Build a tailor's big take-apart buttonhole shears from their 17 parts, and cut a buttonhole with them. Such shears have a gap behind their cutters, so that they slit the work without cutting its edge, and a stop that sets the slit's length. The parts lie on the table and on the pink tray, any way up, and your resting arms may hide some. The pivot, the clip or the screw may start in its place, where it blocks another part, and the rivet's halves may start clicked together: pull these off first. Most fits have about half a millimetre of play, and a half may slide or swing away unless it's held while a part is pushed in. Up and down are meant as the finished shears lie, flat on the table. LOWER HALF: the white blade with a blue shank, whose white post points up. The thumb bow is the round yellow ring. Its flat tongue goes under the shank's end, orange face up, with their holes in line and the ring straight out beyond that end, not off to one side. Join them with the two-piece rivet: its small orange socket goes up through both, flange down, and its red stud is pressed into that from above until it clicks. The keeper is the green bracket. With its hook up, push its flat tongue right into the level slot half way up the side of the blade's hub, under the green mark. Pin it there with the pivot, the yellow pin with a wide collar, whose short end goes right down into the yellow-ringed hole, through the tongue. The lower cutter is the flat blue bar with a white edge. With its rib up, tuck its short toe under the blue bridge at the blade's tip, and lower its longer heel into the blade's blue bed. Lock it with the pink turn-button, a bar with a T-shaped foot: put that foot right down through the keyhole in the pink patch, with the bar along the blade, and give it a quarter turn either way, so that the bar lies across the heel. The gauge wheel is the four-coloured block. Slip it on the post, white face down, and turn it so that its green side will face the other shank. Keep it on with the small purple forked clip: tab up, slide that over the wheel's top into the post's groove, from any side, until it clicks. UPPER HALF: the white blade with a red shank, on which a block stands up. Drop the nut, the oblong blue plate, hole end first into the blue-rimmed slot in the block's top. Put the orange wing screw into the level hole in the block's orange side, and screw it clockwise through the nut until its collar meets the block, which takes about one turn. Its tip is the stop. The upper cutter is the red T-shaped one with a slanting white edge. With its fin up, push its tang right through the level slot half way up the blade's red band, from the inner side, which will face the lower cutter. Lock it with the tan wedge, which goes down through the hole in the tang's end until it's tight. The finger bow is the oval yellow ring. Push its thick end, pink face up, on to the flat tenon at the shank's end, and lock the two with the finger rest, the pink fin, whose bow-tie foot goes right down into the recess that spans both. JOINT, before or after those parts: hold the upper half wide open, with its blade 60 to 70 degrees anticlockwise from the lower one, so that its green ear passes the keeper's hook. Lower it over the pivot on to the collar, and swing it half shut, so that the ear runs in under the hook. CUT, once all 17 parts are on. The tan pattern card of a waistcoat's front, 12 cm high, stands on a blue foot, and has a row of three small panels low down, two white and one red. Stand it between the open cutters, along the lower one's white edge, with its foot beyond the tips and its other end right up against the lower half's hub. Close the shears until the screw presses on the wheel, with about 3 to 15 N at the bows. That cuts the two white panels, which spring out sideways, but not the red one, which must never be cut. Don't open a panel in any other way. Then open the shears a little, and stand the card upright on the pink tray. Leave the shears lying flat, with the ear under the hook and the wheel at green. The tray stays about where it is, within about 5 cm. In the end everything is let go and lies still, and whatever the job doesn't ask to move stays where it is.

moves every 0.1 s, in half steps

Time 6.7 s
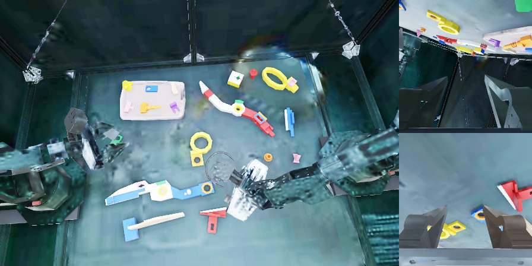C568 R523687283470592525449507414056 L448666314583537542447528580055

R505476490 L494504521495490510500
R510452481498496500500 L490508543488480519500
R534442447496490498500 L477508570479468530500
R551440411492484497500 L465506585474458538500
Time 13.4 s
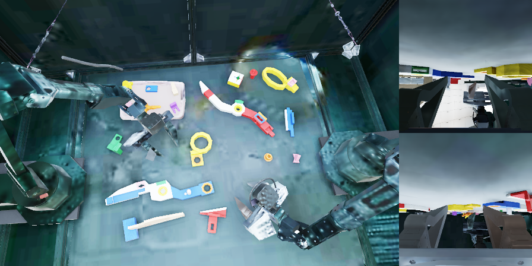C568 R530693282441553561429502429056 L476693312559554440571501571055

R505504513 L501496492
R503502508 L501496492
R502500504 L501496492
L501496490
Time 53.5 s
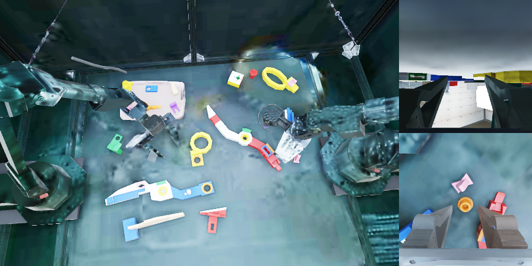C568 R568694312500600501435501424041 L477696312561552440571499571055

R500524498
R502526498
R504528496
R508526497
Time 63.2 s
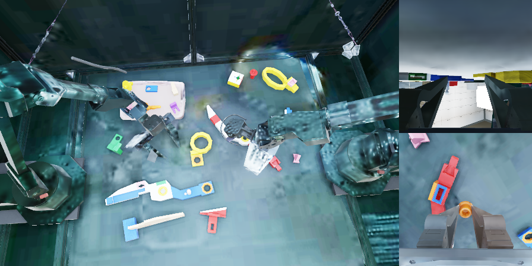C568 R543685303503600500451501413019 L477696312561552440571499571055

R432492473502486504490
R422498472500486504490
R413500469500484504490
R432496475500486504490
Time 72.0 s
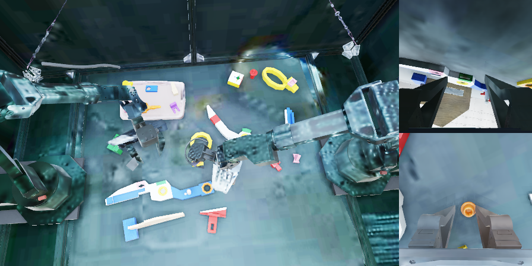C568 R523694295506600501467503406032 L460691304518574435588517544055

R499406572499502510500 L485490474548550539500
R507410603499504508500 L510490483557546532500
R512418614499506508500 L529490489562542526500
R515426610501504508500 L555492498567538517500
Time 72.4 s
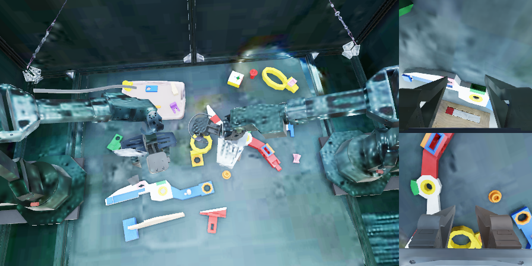C568 R525683311505600501467502406032 L461689301487592463593525528055

R515428606501504508500 L574494504571534509500
R510436583501504508500 L600500508572530499500
R503442565501504508500 L617504512573528491500
R494454538501502508500 L629508515566524485500
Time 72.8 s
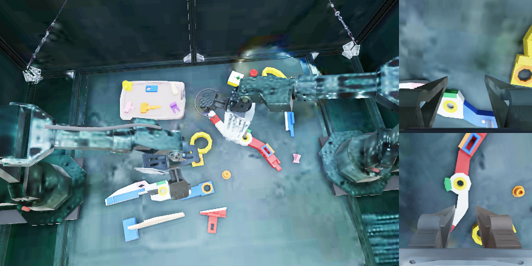C568 R530677324506600500466502406032 L478689302483598508596515522055

R490464519501502508500 L635510518558522480500
R485470511501502510500 L611516517542516482500
R485472509501502510500 L587518515530512485500
R485472507501502510500 L551510509515508489500
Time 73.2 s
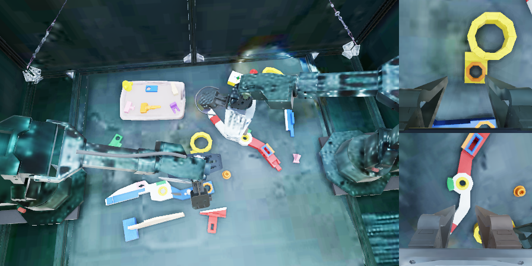C568 R530676325506600500466502406032 L494693304493595532599502516055

R485472509503502510500 L530504505507504493500
R485472509503502510500 L516500500502502496500
R485474509503502508500 L514498497
R487474507501502508500 L512496497
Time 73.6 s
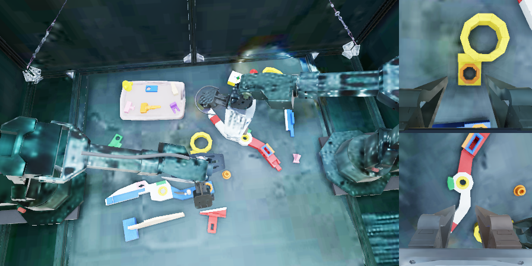C568 R530676325505600500466502406032 L495693305494594533599501515055

R487476507501502508500 L510496497
R487474509501502508500 L510498497
R487474507501502508500 L510498497
R485474507501502508500 L510498497
R485474507501502508500 L510498497
R485474507501502508500 L510498497
R487476509501502508500 L508498497
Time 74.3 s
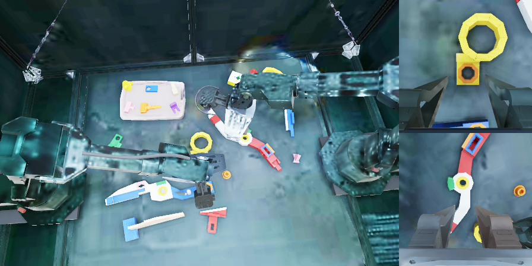C568 R530676325505600500466502406032 L496693304495594533599500515055

R485476507501502510500 L504498496
R485476507501502510500
R487476507501502508500
R487474507501502508500
R487476507501502508500
R487476507503502508500 L500506500
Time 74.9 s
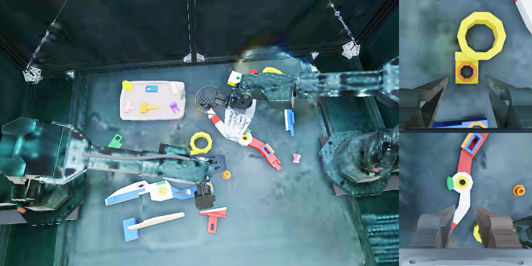C568 R530676325505600500466502406032 L496693304496594533599499515055

R487476507501502508500 L500514500
R487476507501502508500 L498520500500502500500
R487476509501502508500 L494518499
R487476507501502508500 L492520499
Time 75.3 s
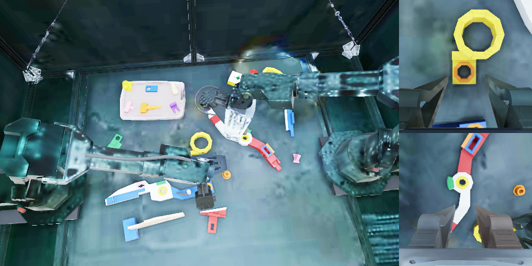C568 R530676325505600500466502406032 L497695304497594533599498514055

R487476507501502508500 L492522499
R487476507501502508500 L490524499
R487476507501502508500 L490518499
R487476507501502508500 L492512501
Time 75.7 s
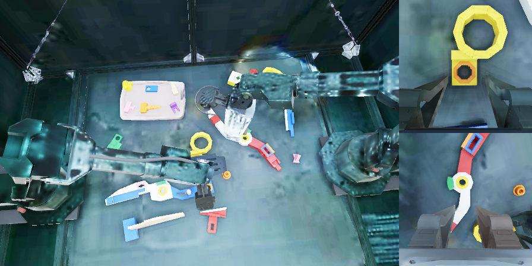C568 R530676325505600500466502406032 L497697304497594533599498514055

R487476507501502508500 L492508499
R487476507501502508500 L490508501
R487476507501502508500 L492506501
R487476507501502508500 L492506499
R487476507501502508500 L492506499
R487476507501502508500 L492506499
R487476507501502508500 L492506499
R487476507501502508500 L490506499
R487476507501502508500 L494504499
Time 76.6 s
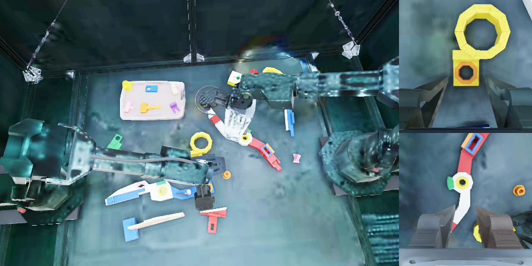C568 R530676325505600500466502406032 L497698304496594534599499514055

R487476507501502508500 L496502502
R487476507501502508500
R487476507501502508500
R487476507501502508500
R489480507501502506500
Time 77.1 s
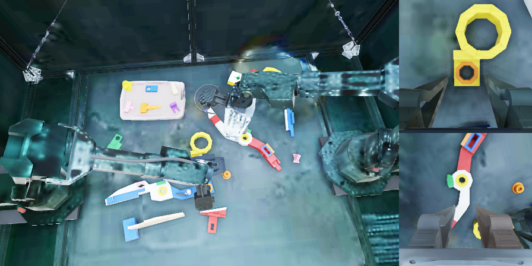C568 R529674325503600500466501406032 L496698304496594534599499514055

R493486505
R496490504
R498494504
R496494504
R498494504
R498494504
R498494504
R498496502
R498496502
R498496502
R498496502
R498496502
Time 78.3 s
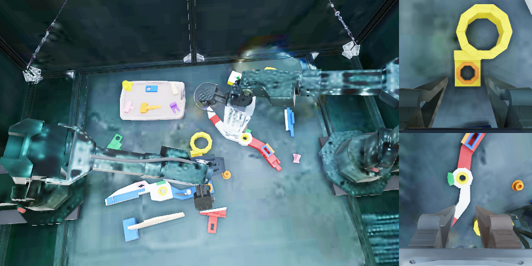C568 R528674325502600500466501406032 L496698304496594534599499514055

R498496502 L502500500500500500468
R498496502 L500500500500500500468
R498496502 L500500500500500500480
R500496502 L500500500500500500488
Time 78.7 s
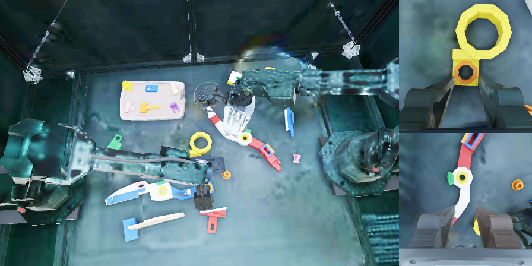C568 R528673325502600500466501406032 L496698304496594534599499514036

L500500500500500500488
L500500500500500500488
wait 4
R510502523
R518502544
R528500577 L502474500500494498490
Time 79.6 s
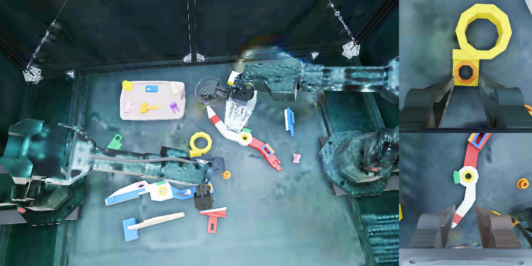C568 R529673330501600501466501406032 L496698304495594534599500514036

R538504598500502498500 L506446503499488494490
R545504611500506498500 L514404499496454479490
R544502615500506498500 L522372496492420463490
R525502549498508498500 L526370497488398457490
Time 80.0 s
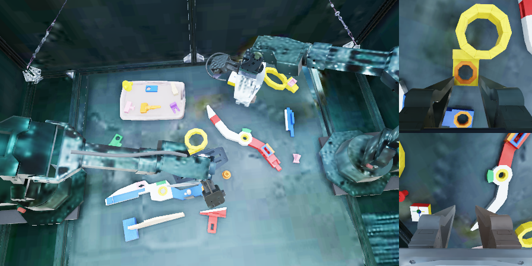C568 R535672347501600501464501407032 L497687303495595531592492538036

R503504486498508498500 L526376497486388456490
R485506446 L526394499484386460490
R486506438 L527402495484384460490
R496506459 L526416497484384462490
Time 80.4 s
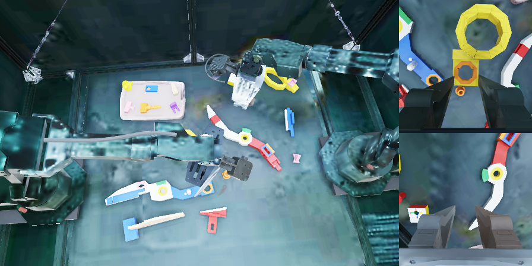C568 R534671344501600501460501408032 L501670300500598520530481593036

R504508478 L529424495482384464490
R507510489 L528436497479384468490
R507508491 L528444499479384470490
R505508490 L526458499479384472490
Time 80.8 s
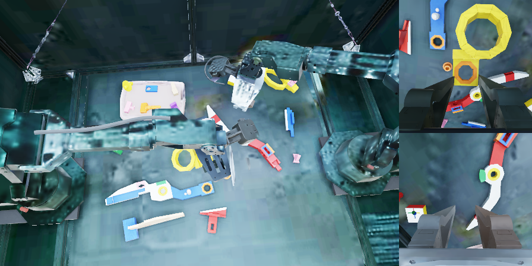C568 R534671343501600501460501408032 L506663298505599510455493589036

R507508491 L526468497477386473490
R507508491 L528478497474384475490
R505508490 L528484497474384477490
R505510490 L526498499472384481490
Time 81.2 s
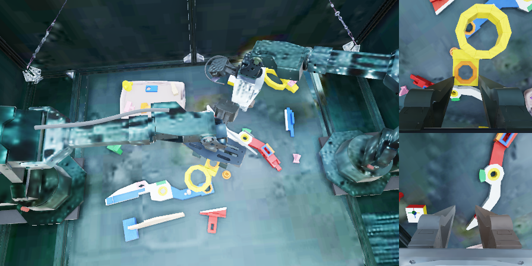C568 R534671343501600501460501408032 L511663297512599502406511534036

R507510491 L524510498470384483490
R507508491 L522524498467386487490
R505510490 L522534500467386489490
R507510491 L522552498465386490490
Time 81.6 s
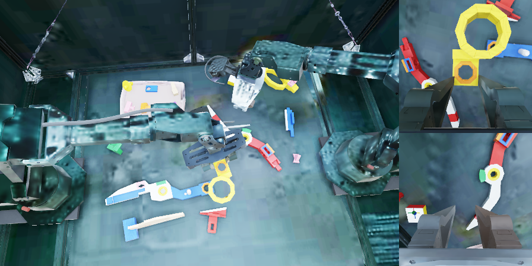C568 R534671343501600501460501408032 L515669296521598494410516459036

R505510490 L520568498463386492490
R505510490 L518588498462394494490
R507510491 L516606498462400496490
R507510491 L510594501474434499490
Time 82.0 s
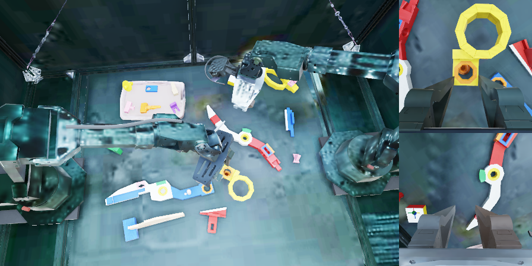C568 R534671343501600501460501408032 L518684295530595489455504411036

R507510491 L506578505486466499490
R507510491 L501544506494486499490
R507510491 L499522508498492500490
R503508492 L499506506
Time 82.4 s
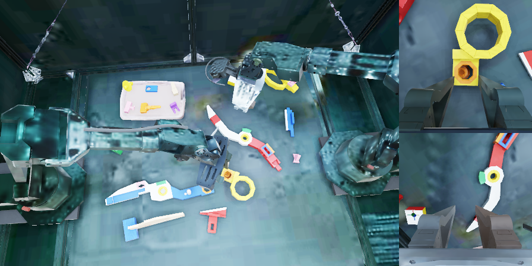C568 R535672342502600501460501408032 L518691295531594488463500407036

R501504494 L497506506
R500502496 L497504506
R500502498 L497504506
R500502498 L497504506
L499504506
L497504506
L497504506
L499504506
L499504506
L497504506
L497502506
L497502506
L499508508
L497516510498496500490
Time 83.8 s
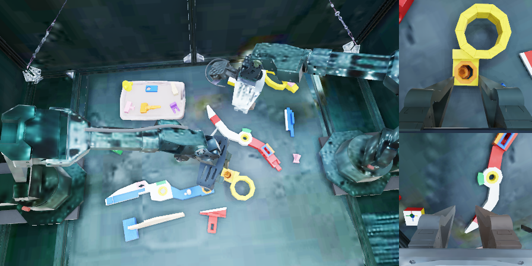C568 R535672342502600500461501408032 L518692295532594488464500407036

L499518512498494498490
L499516512498494498490
L499512510
L497508506
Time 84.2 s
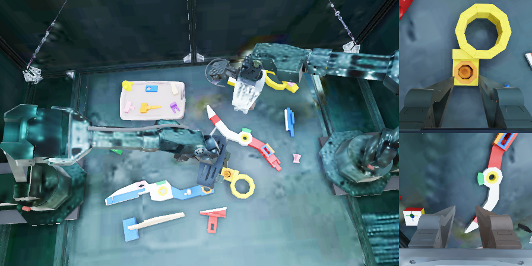C568 R535672342502600500461501408032 L518694296533594488467500406036

L497504506
L500502504
L500504504
L500504504
L500502504
L500502504
L500502504
L500502504
hold
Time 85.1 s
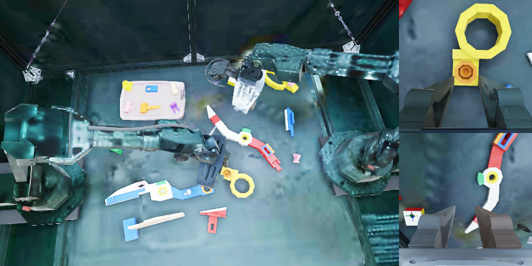C568 R535672342502600500461501408032 L518694297533594488467499405036

hold
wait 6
L498500500500500498490
L498506500
L498510500
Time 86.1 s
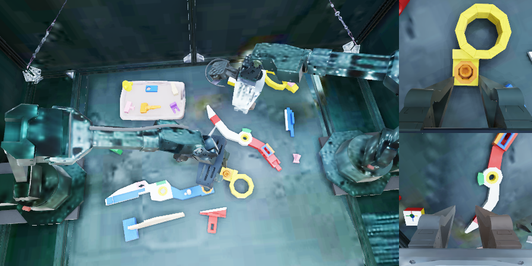C568 R535672342502600500461501408032 L518695297533593488467500406036

L500512500
L500516500
L498518500
L498514500
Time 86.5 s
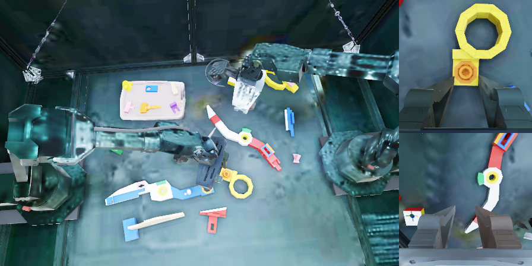C568 R535672342502600500461501408032 L518698297534593488467500406036

L500506500
L498504500
L498504500
L498504500
L498504500
L498504500
L498504500
L498504500
L498504500
L498504500
L498504500
L498504500
L498504500
L498504500
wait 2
L498502500500498502514
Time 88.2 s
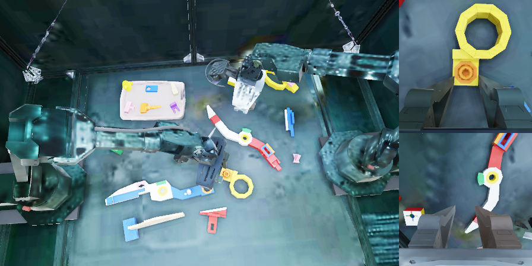C568 R535672342502600500461501408032 L518698297534593488467500406036

L498504500500500502512
L500500500500500500508
L500498496
L500476498
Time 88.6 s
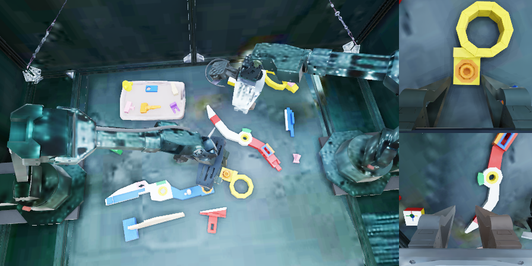C568 R535672342502600500461501408032 L517699297534593488467500405046

L498456498
L482438498508522499500
L472420499517542496500
L444424500527572495508
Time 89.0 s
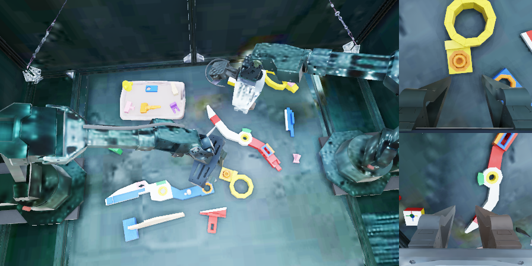C568 R535672342502600500461501408032 L512693297528595488450504414048

L421436502534594498508
L407448503534606499505
L401456502534608499500
L399462502532610501500
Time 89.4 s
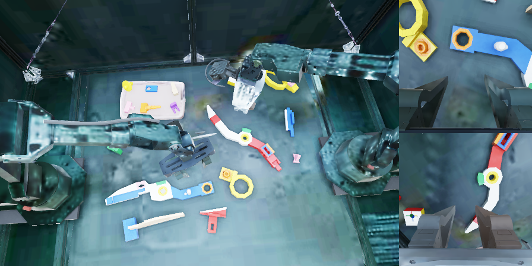C568 R535672342502600500461501408032 L495688296519598491407515467054

L399466502530612501500
L397472502526612505500
L399474504524612504500
L399480504521612506500
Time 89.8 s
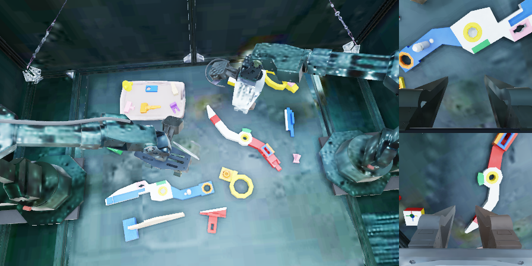C568 R535672342502600500461501408032 L476686296509599495409510540054

L399484502519612506500
L403492502515610508500
L407500501513608509500
L432514499507580507500
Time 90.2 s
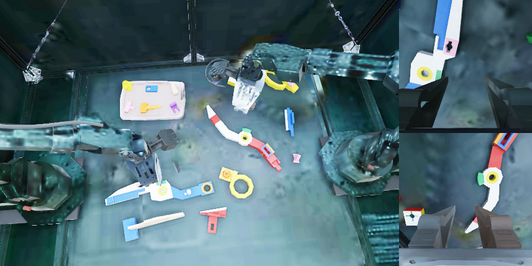C568 R535672342502600500461501408032 L458686296501600500455501589054

L456526497506556505500
L482518498502528500500
L498504498502512498500
L504496496
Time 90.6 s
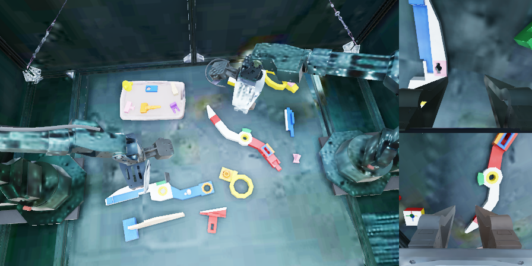C568 R535672342502600500461501408032 L453689296499600501471499596054

L506496497
L506496497
L506496497
L506496497
L506496497
L506496497
L506496497
L506496497
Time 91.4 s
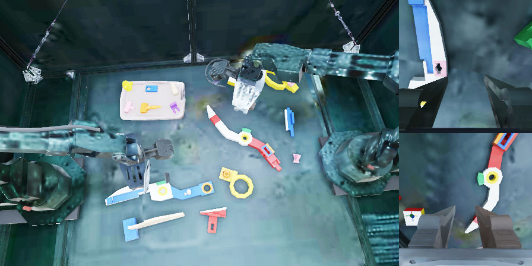C568 R535672342502600500461501408032 L453689296499600501472498596054

L504496498
L504496498
L504496498
L506498479
L508502459
